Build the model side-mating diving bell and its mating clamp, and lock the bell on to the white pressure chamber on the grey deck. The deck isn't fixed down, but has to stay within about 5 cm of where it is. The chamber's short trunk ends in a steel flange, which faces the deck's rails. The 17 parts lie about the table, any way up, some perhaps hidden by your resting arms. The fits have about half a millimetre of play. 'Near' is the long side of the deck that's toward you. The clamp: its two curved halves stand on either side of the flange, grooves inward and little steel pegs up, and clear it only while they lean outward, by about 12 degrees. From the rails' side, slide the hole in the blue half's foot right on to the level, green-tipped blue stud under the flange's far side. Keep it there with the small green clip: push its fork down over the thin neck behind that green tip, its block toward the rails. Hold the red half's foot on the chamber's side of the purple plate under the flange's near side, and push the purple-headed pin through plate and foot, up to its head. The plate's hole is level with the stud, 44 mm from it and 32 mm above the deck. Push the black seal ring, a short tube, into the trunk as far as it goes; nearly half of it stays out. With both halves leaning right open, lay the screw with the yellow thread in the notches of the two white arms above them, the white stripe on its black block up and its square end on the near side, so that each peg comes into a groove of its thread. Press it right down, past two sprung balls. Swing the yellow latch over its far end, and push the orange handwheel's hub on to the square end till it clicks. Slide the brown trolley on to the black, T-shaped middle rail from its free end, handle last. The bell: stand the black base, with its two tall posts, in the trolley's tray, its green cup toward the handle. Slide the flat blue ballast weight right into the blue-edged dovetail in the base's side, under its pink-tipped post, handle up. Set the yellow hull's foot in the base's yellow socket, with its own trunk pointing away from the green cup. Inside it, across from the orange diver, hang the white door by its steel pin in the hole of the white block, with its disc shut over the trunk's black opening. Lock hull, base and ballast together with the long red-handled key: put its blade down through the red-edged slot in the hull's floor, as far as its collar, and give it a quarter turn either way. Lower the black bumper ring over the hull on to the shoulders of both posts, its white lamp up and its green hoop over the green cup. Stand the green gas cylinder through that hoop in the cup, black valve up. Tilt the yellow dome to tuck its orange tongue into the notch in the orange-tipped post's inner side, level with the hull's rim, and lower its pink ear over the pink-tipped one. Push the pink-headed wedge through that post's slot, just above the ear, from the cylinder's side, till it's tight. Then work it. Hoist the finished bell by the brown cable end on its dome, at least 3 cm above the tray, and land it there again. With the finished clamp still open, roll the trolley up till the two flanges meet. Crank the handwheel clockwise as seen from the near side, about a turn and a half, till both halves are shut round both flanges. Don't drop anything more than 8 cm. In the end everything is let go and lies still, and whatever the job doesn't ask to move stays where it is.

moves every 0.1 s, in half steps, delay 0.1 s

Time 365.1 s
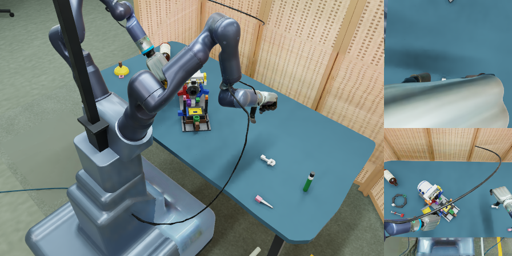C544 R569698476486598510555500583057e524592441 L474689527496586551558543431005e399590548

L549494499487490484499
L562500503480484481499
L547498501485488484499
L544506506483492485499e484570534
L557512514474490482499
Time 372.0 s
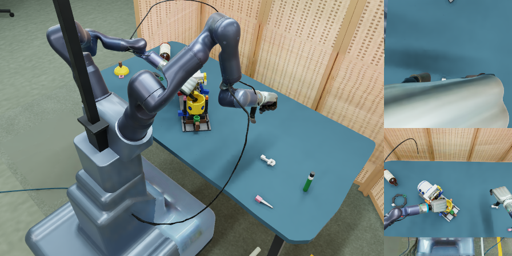C544 R569698476486598510555500583057e524592441 L502720533518597515576496435005e395658548

hold
L500500500500500500523
L500500500500500500523
L500500500500500500512
L500500500500500500505
hold
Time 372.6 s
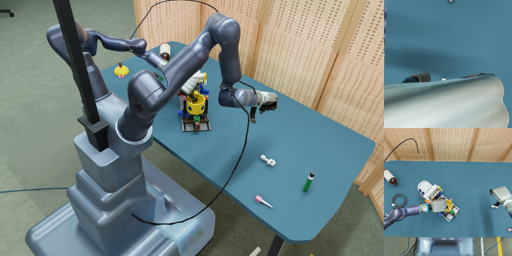C544 R569698476486598510555500583057e524593441 L501720533518597515576496435018e395657549

hold
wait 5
R503516495497502493468 L500476500
R506530491493502485468 L500452500
R507552484488502480489 L481460508512510500539
R513564481485500474500 L459482510521520504539
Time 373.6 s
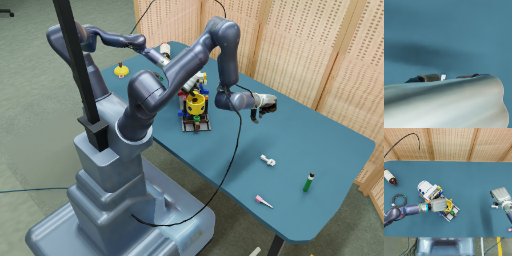C544 R570702475494600506555498583027e524598445 L501715533518597515575496434028e394653551

R509572480485502472500 L441506511524526508519
R509570482484504470500 L437516512526528507506
R508566486482506471500 L435522510524526508500
R504564491482508471500 L433526510526528507500
R502558498480510471500 L427534514528528511500
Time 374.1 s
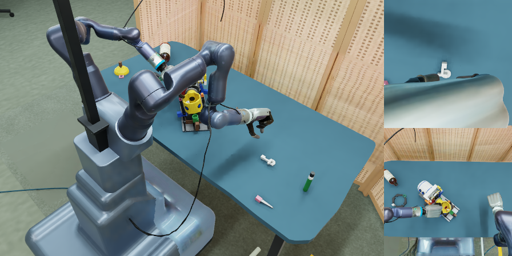C544 R573719471521597489556497583027e523622459 L489715535521592532558514420055e389647553

R498556498481512473500 L421540515529528513500
R497546505480514477500 L420542519529528513500e469494496
R494542503476514480500 L422542517528526511500e468496494
R497532505475514484500 L437526512526526507500
R496526501471516487500 L437524512526526507500
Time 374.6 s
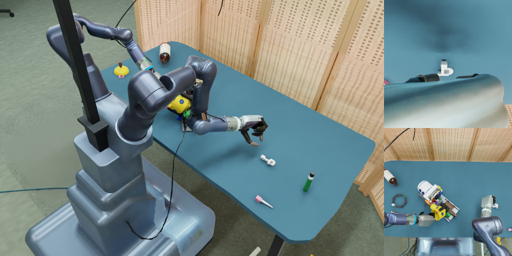C544 R574730471541585466564500577027e512640467 L471722538525584549535539415055e382643553

R498516502470516491500 L435524512526528507500
R496516503471514497500e485514505 L437524512526528509500
R501522496479512498500e497524494 L440522515524528510500
R504532489487510498500 L442520515524528508500
R504538479492506501500 L442518517524526510500
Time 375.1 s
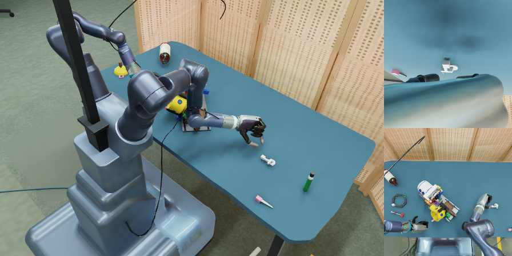C544 R575734472542570442572512568027e506646469 L456728541534573559510560421055e377638552

R507536480 L446514518524528510500
R506520487 L449512522524530510500
R501508496 L449512522525528512500
Re510504490 L451510523525528512500
Re512504490 L456508525525530512500e489488498
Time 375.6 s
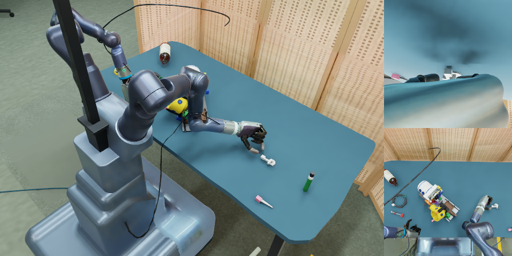C544 R576740469541569440573515566027e507652467 L444731546545562564485576437055e374633552

L458506526525528512500e491490498
L458504526523528512500
L458502528523530512500
L461500530523528512500
L465498531523528512500
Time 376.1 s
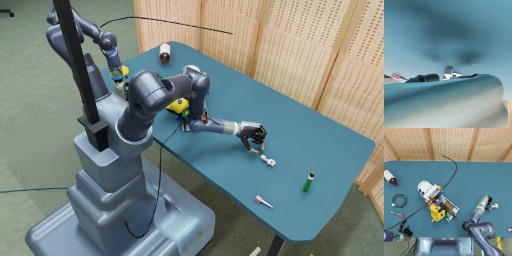C544 R576740469541569440573515566027e508652466 L434732553556553563464585461055e373629552

L465498531523530514500
L467496533523530514500
Re512504490 L472494534523528514500
Re512504490 L472492536523528514500
L472492536523530514500
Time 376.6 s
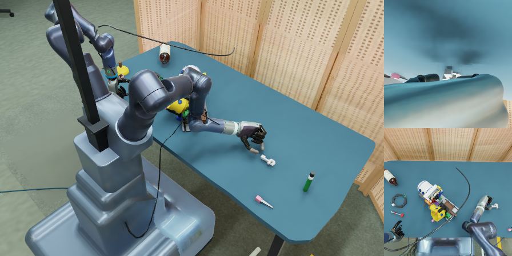C544 R576740469541569440573515566027e509652465 L426731562567548556446584493055e372626552

L474488537523530514500
L476486537523528514500
L477486539523528514500
L479486541523528514500
L479486541523528516500
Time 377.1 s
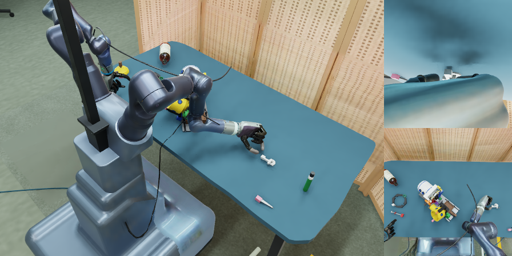C544 R576740469541569440573515566027e510652465 L421727572576545547439575525055e372623552

L481486538523528516500
L483484538523528514500
Re510504490 L483484538521528514500
Re510504490 L483484538521528514500
L483484538523528514500
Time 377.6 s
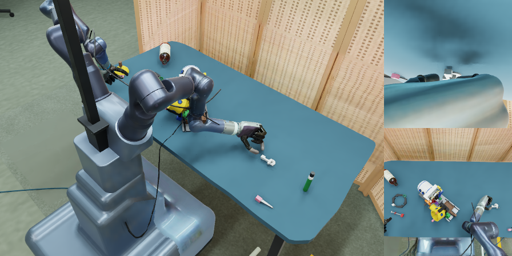C544 R576740469541569440573515566027e511652464 L417723581581547535441560555055e371622551

L484486535523528514500
L484486534523528514500
L485486531523528514500
L487488529523528514500
L491488526523528514500
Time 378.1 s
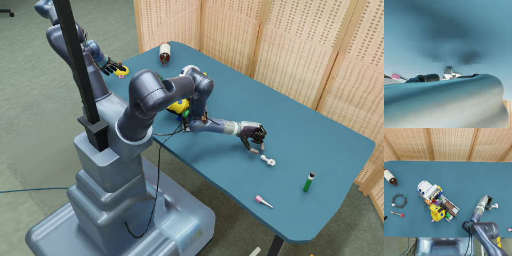C544 R576740469541569440573515566027e511652464 L415720588583551524452542577055e368622550

L490490524523528514500
L493492520523528514500
L495492517523528514500
Re508504490 L499492514523528514500
Re508504490 L498492513523528514500
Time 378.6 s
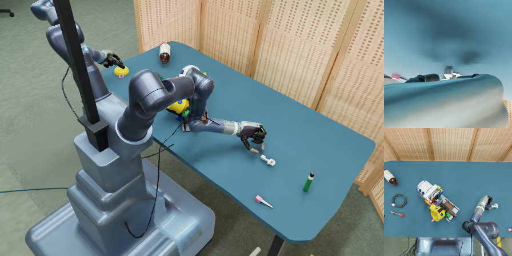C544 R576740469541569440573515567027e511652463 L414717594581558513473516595055e365624548

L503494506521528512500
L505496503521528512500
L508498499523530514500
L509498496523530514500
L514500489521528512500
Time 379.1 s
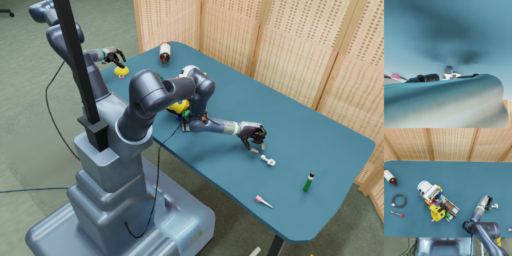C544 R576740469541569440573515566027e512652463 L417716595576565504499496600055e363627547

L517500485521528512500
L522502478523530512500
L524504475523530512500
L525506471521530512500
L525504471521530512500
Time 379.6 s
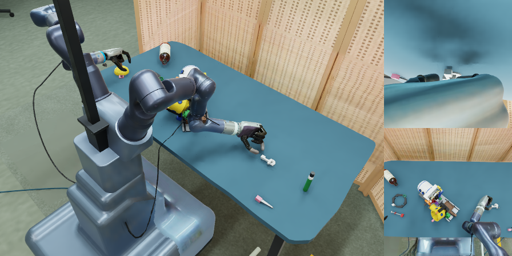C544 R576740469541569440573515566027e512653462 L422716589567574497527478594055e364631547

Re506504491 L526502475520528510500
Re508504490 L523502480516522509500
L517502483513518506500
L510500490509510502500
L507500493507508503500
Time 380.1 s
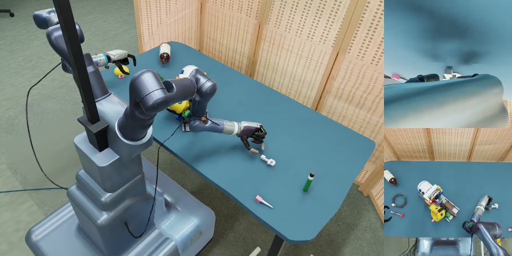C544 R576740469540569440573514566027e513653461 L427717584562579495545470584055e365634547

L509500492507510503500
L511502492507510505500
L509502492507508503500
L509500492507510503500
L509500492507510503500
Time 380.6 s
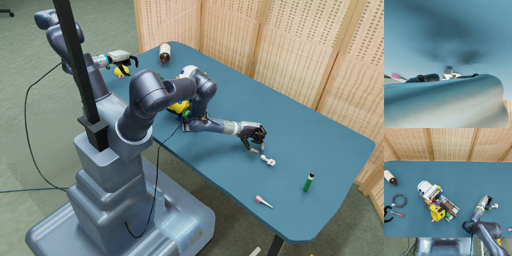C544 R576740469541569440573514566027e513653461 L429717581558581495554467578055e366635548

L507498495505506503500
hold
hold
hold
hold
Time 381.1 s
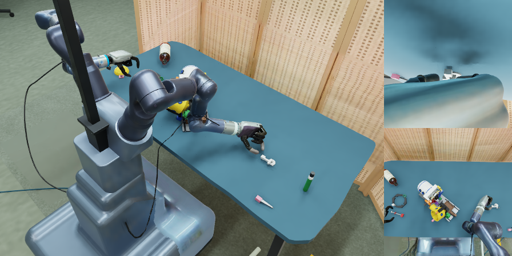C544 R576740469541569440573514566027e514653461 L430717581557582495556466575055e366635548

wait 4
R501504496
R505508493
R507512493
R507512493
R503510495
R503508495
